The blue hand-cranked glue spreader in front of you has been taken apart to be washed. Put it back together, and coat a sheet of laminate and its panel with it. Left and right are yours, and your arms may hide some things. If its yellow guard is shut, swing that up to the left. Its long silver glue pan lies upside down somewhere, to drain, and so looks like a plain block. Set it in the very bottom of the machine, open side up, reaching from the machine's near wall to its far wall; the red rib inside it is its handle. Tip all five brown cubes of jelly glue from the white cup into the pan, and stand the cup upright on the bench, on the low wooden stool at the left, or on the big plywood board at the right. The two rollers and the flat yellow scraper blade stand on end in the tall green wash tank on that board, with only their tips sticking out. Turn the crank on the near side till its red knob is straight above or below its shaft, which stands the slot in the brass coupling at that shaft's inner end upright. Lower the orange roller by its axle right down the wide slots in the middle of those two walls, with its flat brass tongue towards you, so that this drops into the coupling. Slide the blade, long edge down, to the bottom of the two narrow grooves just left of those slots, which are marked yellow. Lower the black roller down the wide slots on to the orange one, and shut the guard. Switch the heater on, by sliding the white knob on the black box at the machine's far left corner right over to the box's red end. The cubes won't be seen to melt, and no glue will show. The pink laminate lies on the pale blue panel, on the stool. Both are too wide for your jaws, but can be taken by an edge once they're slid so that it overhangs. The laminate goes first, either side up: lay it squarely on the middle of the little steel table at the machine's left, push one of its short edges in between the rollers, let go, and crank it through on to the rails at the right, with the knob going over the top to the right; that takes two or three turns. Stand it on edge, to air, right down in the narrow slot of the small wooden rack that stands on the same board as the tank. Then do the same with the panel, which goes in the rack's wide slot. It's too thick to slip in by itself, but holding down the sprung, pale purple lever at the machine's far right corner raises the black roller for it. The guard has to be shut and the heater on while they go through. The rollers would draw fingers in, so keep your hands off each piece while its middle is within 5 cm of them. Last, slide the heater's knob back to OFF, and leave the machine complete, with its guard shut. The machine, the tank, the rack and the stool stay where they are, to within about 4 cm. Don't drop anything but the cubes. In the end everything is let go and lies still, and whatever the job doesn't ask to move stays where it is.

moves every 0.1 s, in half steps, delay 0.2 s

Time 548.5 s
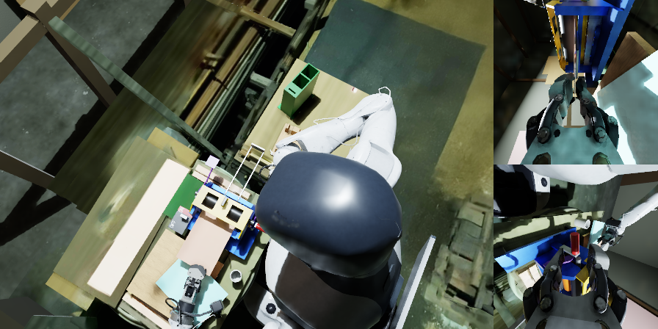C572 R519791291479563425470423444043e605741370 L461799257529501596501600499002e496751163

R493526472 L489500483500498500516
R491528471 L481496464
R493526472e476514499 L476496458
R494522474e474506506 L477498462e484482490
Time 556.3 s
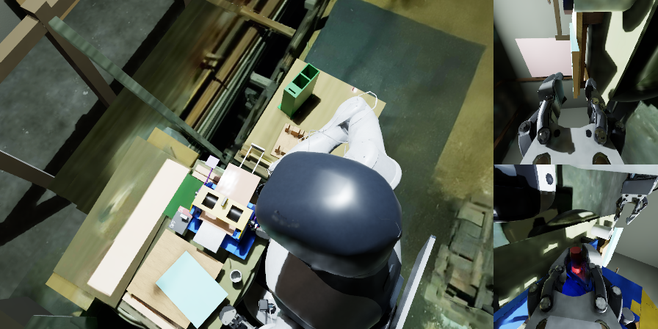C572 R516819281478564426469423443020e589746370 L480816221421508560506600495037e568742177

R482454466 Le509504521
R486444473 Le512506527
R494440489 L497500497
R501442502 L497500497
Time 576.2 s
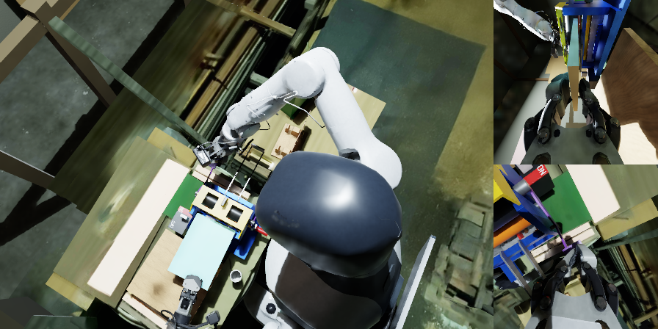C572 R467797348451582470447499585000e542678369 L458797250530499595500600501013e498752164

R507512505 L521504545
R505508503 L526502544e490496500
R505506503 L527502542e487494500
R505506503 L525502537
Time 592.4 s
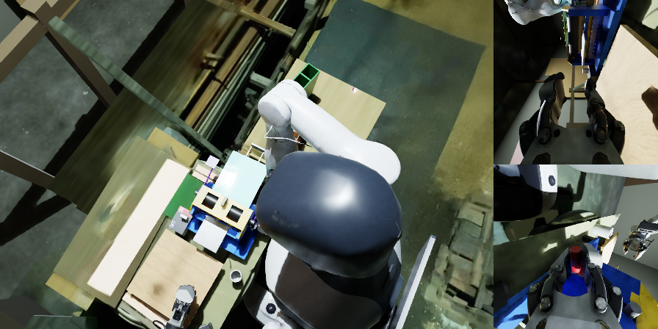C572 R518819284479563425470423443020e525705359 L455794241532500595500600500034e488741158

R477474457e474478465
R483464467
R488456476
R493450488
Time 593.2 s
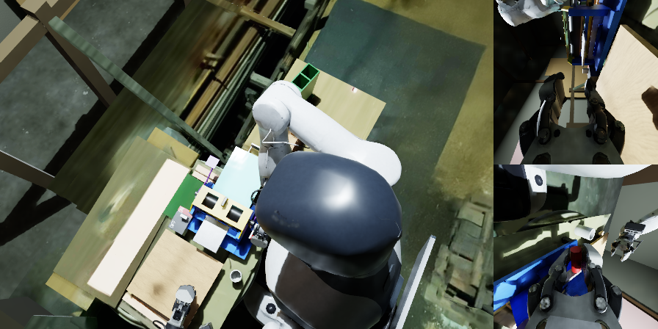C572 R513805275479563425470423443020e522693355 L455794241532500595500600500034e488741158

R520468540
R519484536
R516494529
R507498515
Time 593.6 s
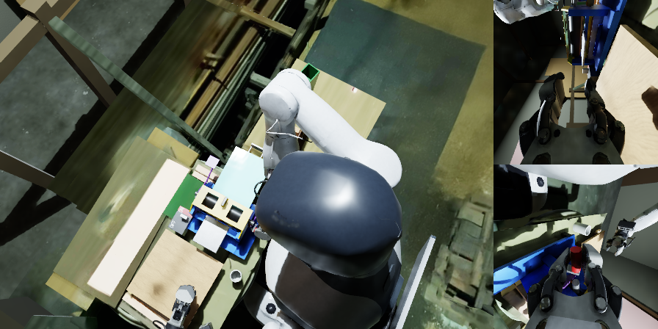C572 R517799281479563425471423443020e526685357 L455794241532500595500600500034e488741158

R504500507
hold
hold
R501500502502502499520
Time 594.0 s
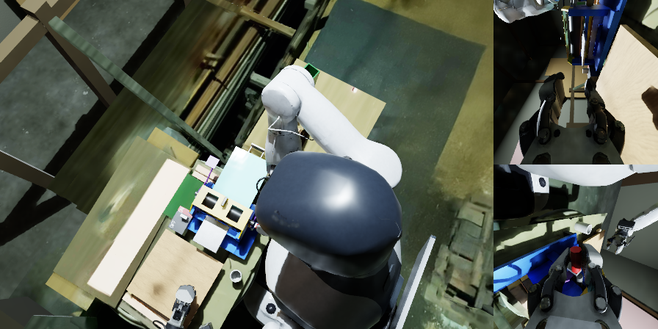C572 R517798283479563425471423443020e527684358 L455794241532500595500600500034e488741158

R501500502502502499520
R501502502500502500515
hold
hold
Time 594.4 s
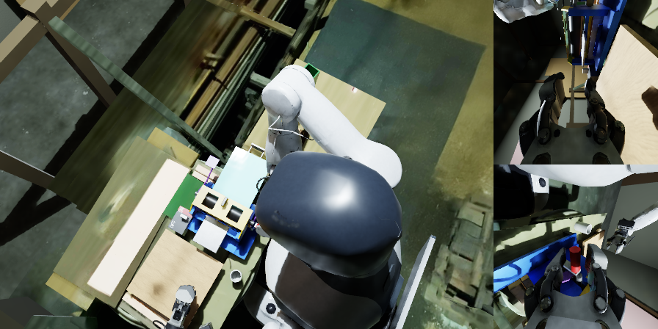C572 R517798283478563425471423444039e527684358 L455794241532500595500600500034e488741158

hold
hold
R505488519
R509472536
R518466576496510493500
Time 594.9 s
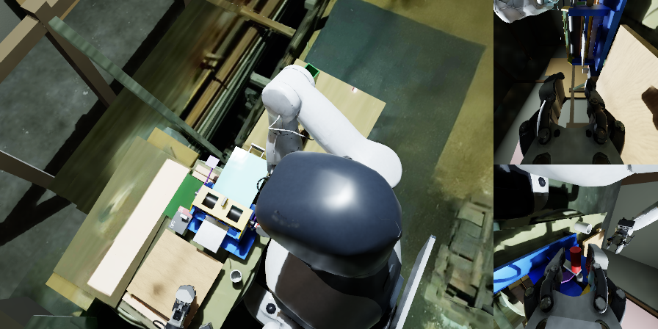C572 R518798284479563425470423444039e530682360 L455794241532500595500600500034e488741158

R525468606492520484500
R528480622490530475500
R526486623488536473500e602480558
R520488600480548475500e614502567
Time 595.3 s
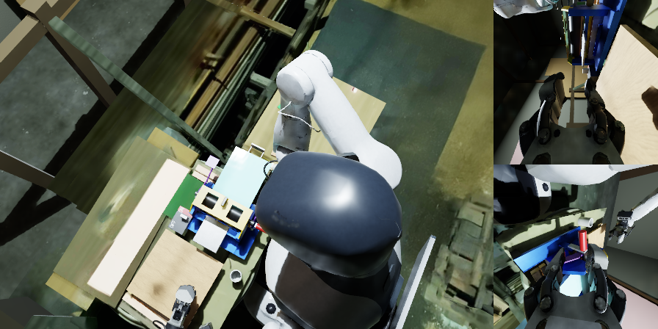C572 R524791302477560424455424453039e541676366 L455794241532500595500600500034e488741158

R514486577473560476500
R515488550467564475500
R513488538465564477500e604530539
R514488527461562481500e612536535
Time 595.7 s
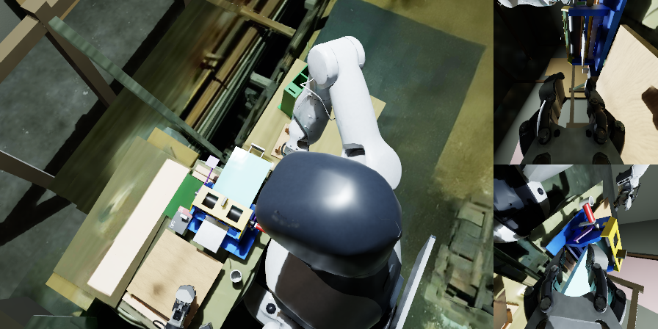C572 R528789318458552426430430490039e561678377 L455794241532500595500600500034e488741158

R512488524458562483500
R514492520454560481500
R514494517452558483500
R511496514452558485500
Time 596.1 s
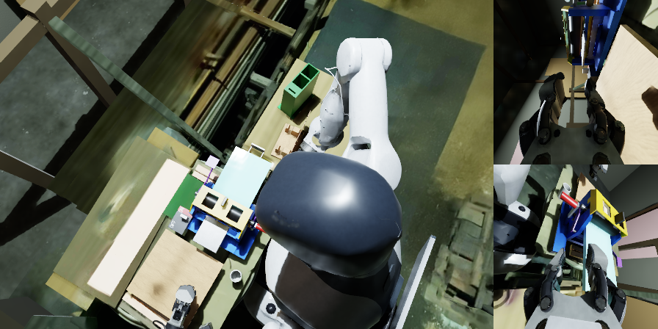C572 R530786323434538436428445542039e580685382 L455794241532500595500600500034e488741158

R509498511449556485500
R507500505444554489500
R504502502443552490500e590566483
R503508500441550491500
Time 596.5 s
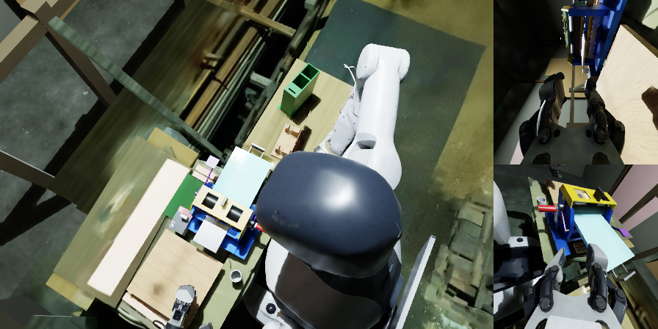C572 R531785325414525455449475583039e596696382 L455794241532500595500600500034e488741158

R497506503441548494500
R494510502438546497500
R494512499435544496500
R492514499436542501500
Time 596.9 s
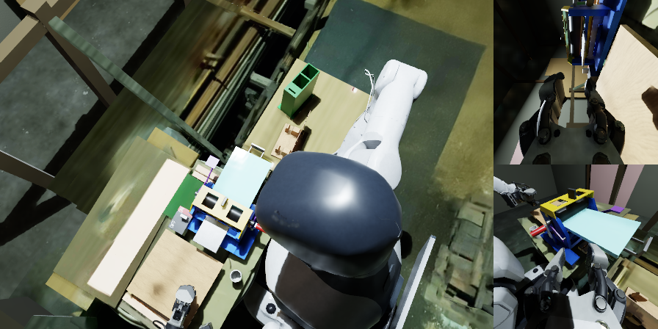C572 R531787325404516477480518596039e613710376 L455794241532500595500600500034e488741158

R489514499434540505500
R484518500434540508500
R482518500435538512500
R479520497435538515500
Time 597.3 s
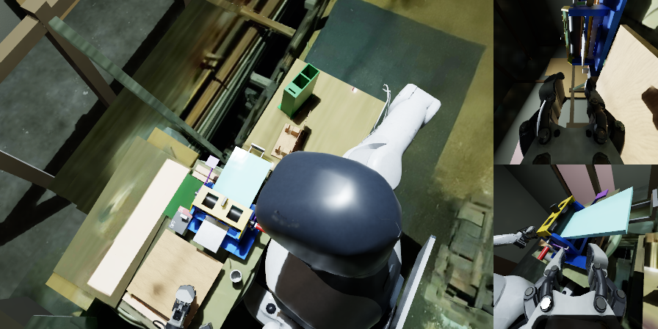C572 R529790325400509500506562579039e626724363 L455794241532500595500600500034e488741158

R478524495436538516500
R472522494435538522500
R466522494438538525500
R465516495447532523500
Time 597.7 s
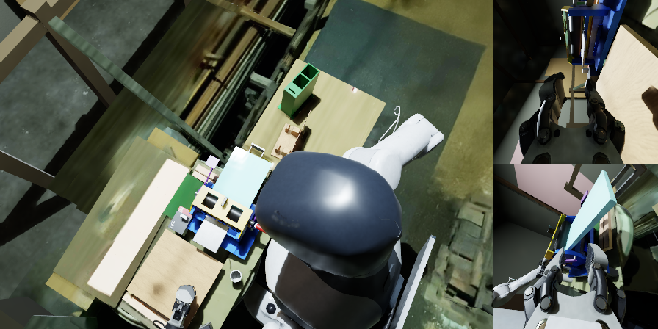C572 R525795324403503524512592538039e632739346 L455794241532500595500600500034e488741158

R466512497454528522500
R474508500467520517500e490538441
R482506500478514511500e493524454
R493504504489508506500
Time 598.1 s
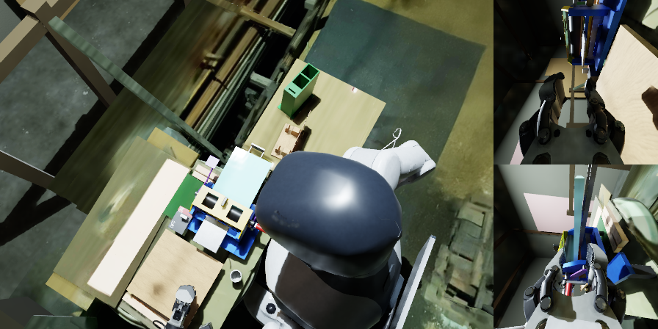C572 R519797323409500542502600505039e631750333 L455794241532500595500600500034e488741158

hold
hold
hold
hold
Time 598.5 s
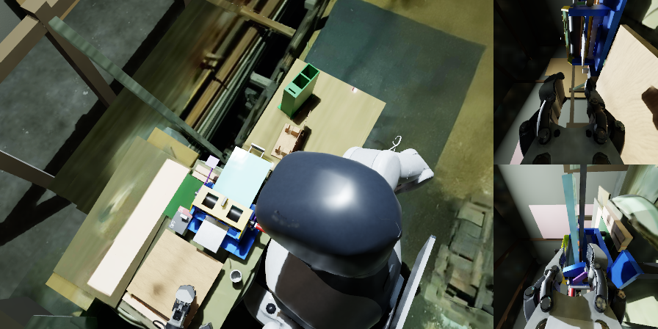C572 R518798324411500545500600500039e630753328 L455794241532500595500600500034e488741158

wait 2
R485500507
R471500516
R462500520
R459500523
R462500520
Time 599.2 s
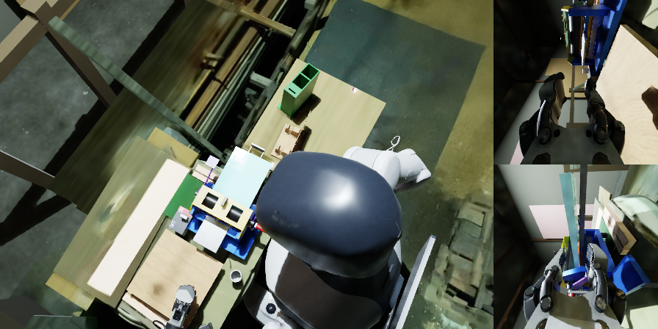C572 R514798326411500545499600500039e628755329 L455794241532500595500600500034e488741158

R466498518
R480500511502500499460
R494500505502500499460
R500502500499500498474
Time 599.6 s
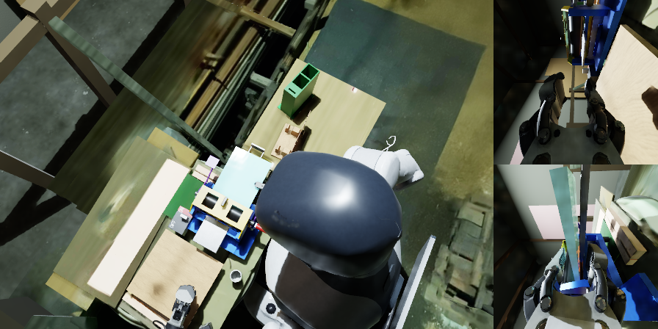C572 R507798329411499545499600500026e625757329 L455794241532500595500600500034e488741158

R500500500499500498488
R499500498500500500487
R500500497500498500487
hold
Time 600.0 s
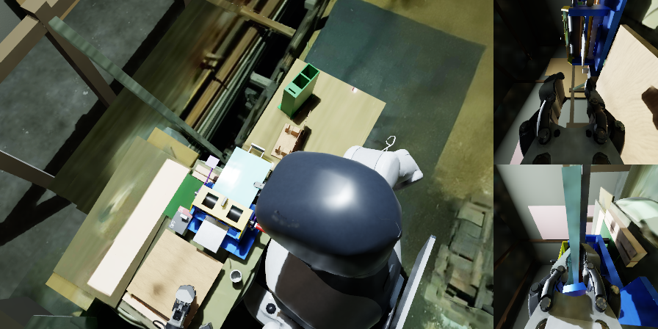C572 R507798330411500546500600500013e625757330 L455794241532500595500600500034e488741158

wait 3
R500490497507500496490
R500480500513500494490
R504472507515500493490
R507468515515500493490
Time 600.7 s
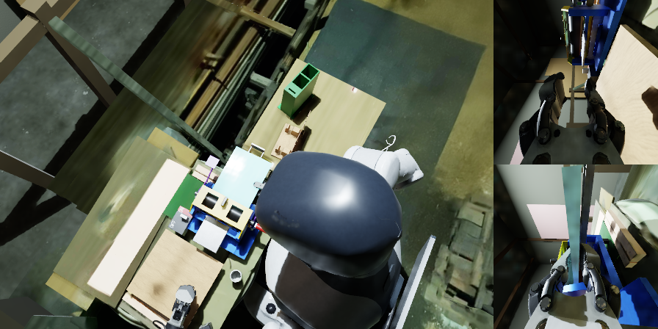C572 R508797330411500545503600505013e626756331 L455794241532500595500600500035e488741158

R523462543509500498490 L495496509499492486500
R536460569 L490492519498484473500
R530446581494494505490 L487488531496474454500
R518430578488488507490e513408598 L485486541494468443500
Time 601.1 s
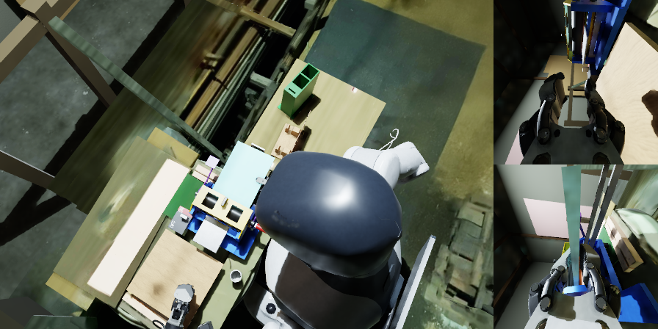C572 R512791337411501545506599511013e628748339 L453793243526498596509600500035e489740157

R487438573488472507490e484400616 L487488544495470437500
R467458566485460504490 L487488544497472433500
R461464576492466491490 L486490545498474432500
R465462583502478477490 L484492547498476434500
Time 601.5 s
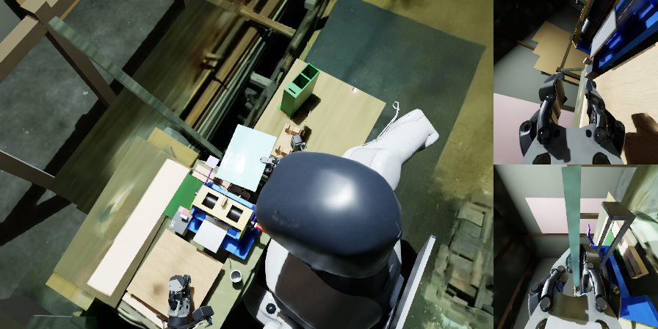C572 R511782351404503528502600498013e624728360 L447790252500496600552585504035e492738154

R467462595508492472490 L481494549497478433500
R467466605514502470490 L479494551498478432500
R478478619518508459490 L476496553498480432496
R489482625520510452490 L476496556497480433500
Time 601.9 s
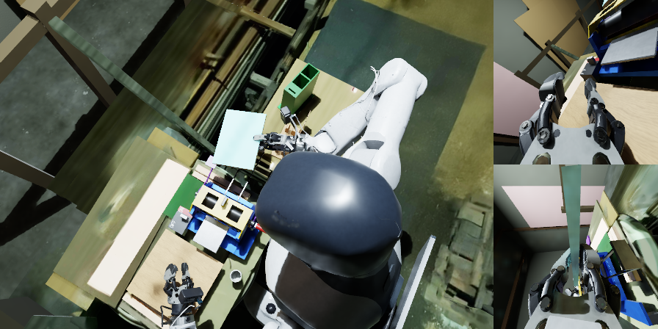C572 R505777372405521523522598500013e604698378 L442789261481503598585550515035e493738153

R514488618521508441490e445360462 L474496560495482434500
R530490610519508435490e470378447 L475496562495484434500
R552488579509506433490 L474496563492484434500
R563492549503502431490 L474496563491484435500
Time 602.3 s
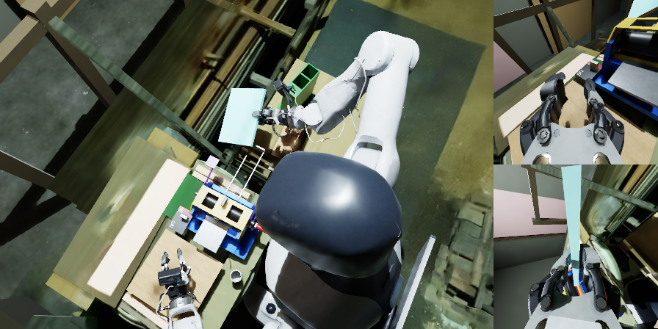C572 R509778395425557533562578507013e586670375 L436791272472521594596503528031e492740155

R576502507493500431490 L477492563486486442500
R579510479487498433490e468446451 L477494560483488444500
R572510446472504440490e476466465 L479490559478488448500
R563508422461514446490 L479494556472488448500
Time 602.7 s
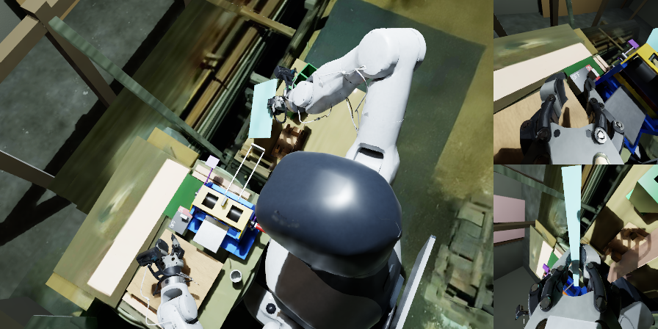C572 R526781397464589528593537504013e579654364 L432793283477544587584464541031e487746164

R536498421456530472490 L486490555465488448500e442526597
R520496424454546491490 L486488553459488451500e434514611
R529498484483550488490 L506486552455490454500
R543500540508544478490e493502501 L522490546449492459500
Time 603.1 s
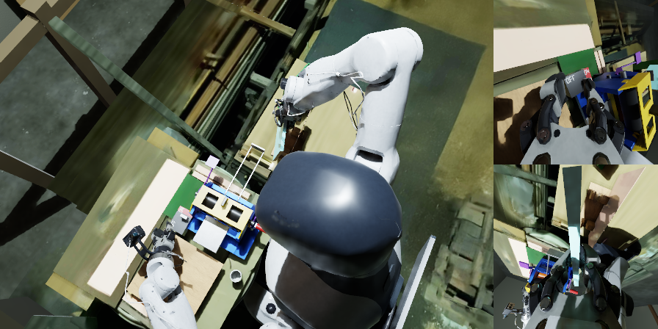C572 R537782379490599500596510476013e576650361 L430794292492572569561449560031e476749181

R535522549512524483490e487518519 L544498541452496467500
R516544529505508493490 L556504534457500473500
R507552512 L549508522466500481500
R502548506 L533506515477500488500
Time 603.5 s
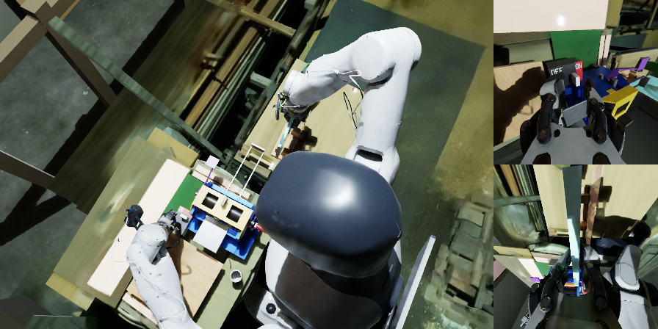C572 R543787386501600505590502457013e575653363 L439795299512591540545459579031e465745201

R500528503 L515504506489500496500e480474517
R501508502 L504502502e486480501
R498500504 L495502497
R498498504
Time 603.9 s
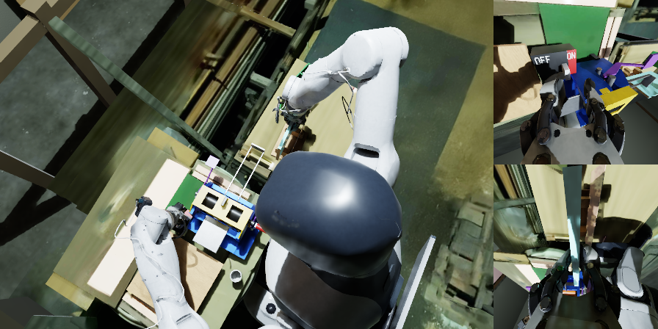C572 R544793386502600505590501457013e572657367 L443796301517594531543465583031e461741209

R498498504
R498500504
R498500504
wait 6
R500508500
R500516500
R502524499500500503490
